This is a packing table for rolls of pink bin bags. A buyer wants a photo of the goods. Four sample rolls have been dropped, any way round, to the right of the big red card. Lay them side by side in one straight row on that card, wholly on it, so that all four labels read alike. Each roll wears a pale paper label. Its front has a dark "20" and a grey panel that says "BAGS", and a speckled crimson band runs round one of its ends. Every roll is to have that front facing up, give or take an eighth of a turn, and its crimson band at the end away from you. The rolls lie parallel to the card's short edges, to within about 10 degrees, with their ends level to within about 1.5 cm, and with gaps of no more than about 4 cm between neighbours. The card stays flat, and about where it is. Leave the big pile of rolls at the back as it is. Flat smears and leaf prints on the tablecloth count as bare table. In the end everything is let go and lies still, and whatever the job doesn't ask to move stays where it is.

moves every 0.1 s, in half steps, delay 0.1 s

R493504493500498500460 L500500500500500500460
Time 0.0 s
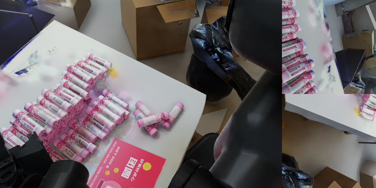C558 R587671432446582519532499595105e651652358 L419668318449556565580504559105e511667252

R483508486500496500460 L500500500500500500460
R452526457500488500460 L500500500500500500460
R426540433500482500460 L500500500500500500469
R406550410497476500465 L500498500500500500482
R399552406496476501477 L500498500500500500491
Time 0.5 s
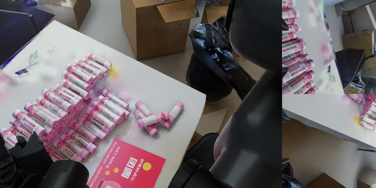C558 R574677422445582514522498597040e649653355 L419668318449556565580504559051e511667252

R398554401496474501490
R396554403497474503500
R396552403499474501500
R396552403497474500500 Le494496489
R396552403497474500500 Le494496489
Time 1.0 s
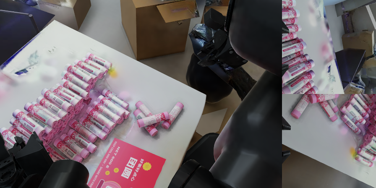C558 R552690402443582504504499600031e644657354 L419668318449556565580504559049e511667252

R396552406499474501500e446530508
R398552404499474501500e439530504 L501504499
R396552406496474501500
R398550407497474500500
R398550410500476500500
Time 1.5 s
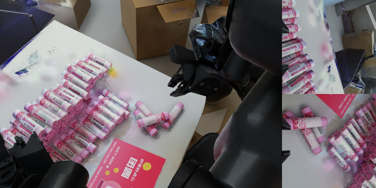C558 R525704378444582489481500598031e629664356 L419668318449556565580504559049e510666251

R409544419499478501500
R421538429499482501500
R451522459500490500500
R473510476500494500500e480502520
R489504494e496498521 Le496496490
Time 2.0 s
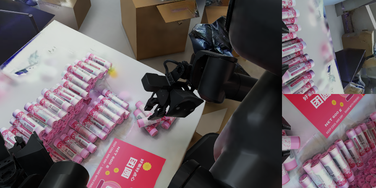C558 R510712364445582482470501595031e617668356 L419668318449556565580504559049e510666250

Le496496490
hold
hold
hold
hold
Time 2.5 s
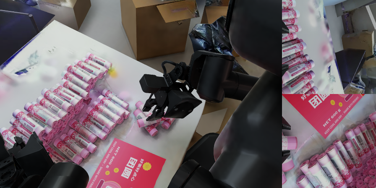C558 R509712363445582482469500595031e616667359 L419668318449556565580504559049e510666249

hold
hold
hold
R503498503
R506498509
R503512509
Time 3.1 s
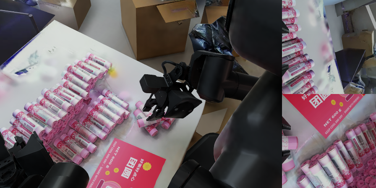C558 R509712364446582482469500595031e616667359 L419668318449556565580504559049e510666249

R499526507
R494548500
R487558496e496500501
R489556494e494500508
R490544498
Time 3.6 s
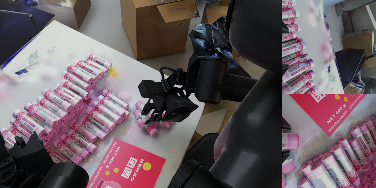C558 R507723364445582482469500595031e616668358 L419668318449556565580504559049e510666249

R493526499
R494514497
R496504499500500500470
R497500500500500500470e501498518
R499500499499500501481e504496521 L508500506501504499500e497498489
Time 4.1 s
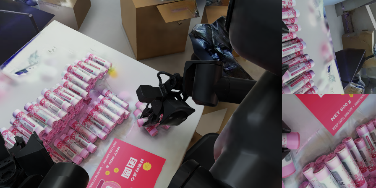C558 R506727364446582482469500595019e615668359 L419668318449556565580504559049e510666249

R500498500501500501483 L518500513504508496500e500498489
R500494500501500501483 L546500533511520492500
R500490500500500500483 L574500553517532486500
R500464497 L591500562517538483500
R499436499e498496530 L596498563517540483500
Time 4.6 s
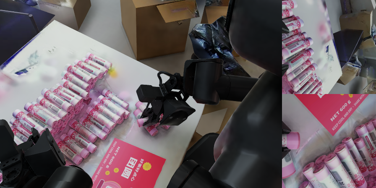C558 R507725364446583482470501595018e616667362 L433668328470552580591491541049e511666247

R493416501491498514490e514492528 L600500565514542483500
R493412507483498522490 L600502562511542483500
R501408518467500535490 L601504560507544485500
R504402521454500548490 L603502559506546486500e473490493
R512404533450502552490 L603500559504546487500e463488497
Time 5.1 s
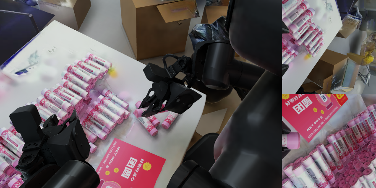C558 R505703363432565466465512593018e621666363 L457668342506546589597476506049e510666247

R512406533447504552490 L601502555502546487500
R510406533447504552490 L604500555500550489500
R507404533446502553490e500502483 L606500553499550490500
R505404531446502553490e492504494 L606502550496550490500
R505406531447502552490 L607502549494552491500
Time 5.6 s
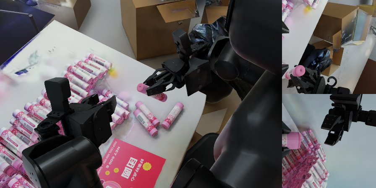C558 R507676368415503447451534580018e626665354 L483668355547543577587465466049e500662250

R503410525451500548490 L603500545493552496500
R501418524456500543490e469508491 L600502542493550496500
R498448518473502527490e491502514 L568502529494536497500
R497480508487500510490 L539502517496520499500
R499494504 L515500507499508501500
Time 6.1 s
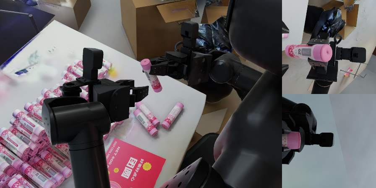C558 R508658373423457453437541566018e621667352 L506668364575543551566458438049e489658262

R500496503 L507498504
hold
R499496501
R499496501
hold
hold
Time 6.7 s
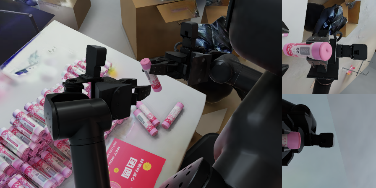C558 R508658373423456454437541566018e621667352 L506668365575544550566459437049e489658264

hold
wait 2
L506502503
L513504507500500497500
Re517494528 L527510516
Re522492537 L537518520
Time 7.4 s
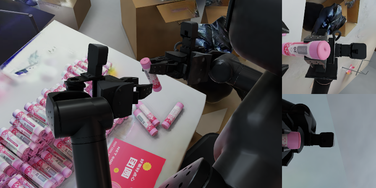C558 R508657373423456454437541566018e621667353 L508668366575543550566459437049e489658265

R501506496 L537520517
L531518514
L518512510
Re518490536 L511508503
Re519490540 L503506500499500499460
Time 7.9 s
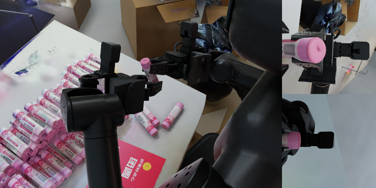C558 R508657373423456455437541566018e624666357 L515672370575543550565458437049e493660268

R501504499 L503504500499500499460
L503502500500500500462
L501500499501500499480
R500500503500502500531 L500500500500500500483
R500500503500502500531e510492524 L501500499500500500483
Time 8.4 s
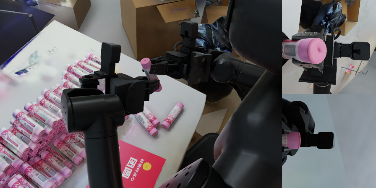C558 R508658373423456454437541566022e626665361 L515672370576543550565458437018e493660268

R514506509500500500526e515490524 L501500499500500500483
R525516512501498499509
R537526523503500500500 L499504493499502507490
R546534530503500500500 L497506486497506514490e470482493
R532544519523488500500 L493514467494520537490e436460490
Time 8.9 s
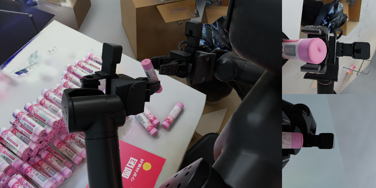C558 R513661376424456452436540566048e627663365 L515673369575545548565459436018e491659267

R516548504542476500500 L488522450490532558490
R500550500559468503483 L488526442491538568490
R494554497568462506483 L488532442492542569490
R492556497571460506487 L485540445491544568490
R492556497571460506500 L482542448492546566490
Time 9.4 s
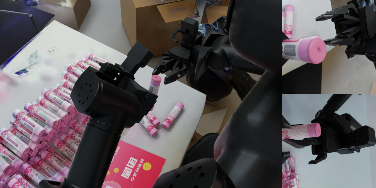C558 R517677374445490417416506554032e619661379 L511681356547585523557490418018e472643267

R494556497571460506500 L476548450495546566490
R494556497571460506500 L475552452495548566490
R496554496571458506500 L472560454494550565490
R494554494569458505500 L469562457494550562490
R494554494569458505500e461464552 L465568461495552561490
